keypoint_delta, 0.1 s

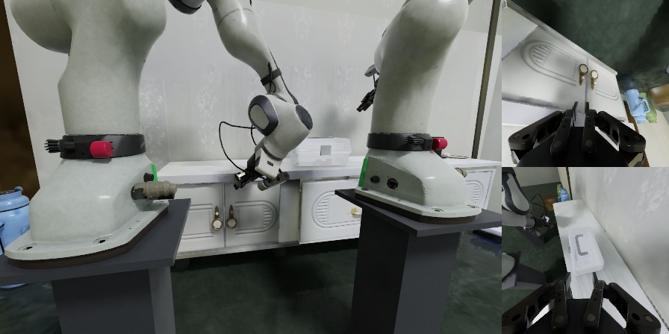R 504 -90 945, -61 79 8, 12 0 99, 50. L -42 205 716, -52 68 52, -68 4 -73, 20. Camera 498, 0 19 98, 100 0 0

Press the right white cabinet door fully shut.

R500500500501500505500500496 L497492490503504497496505491
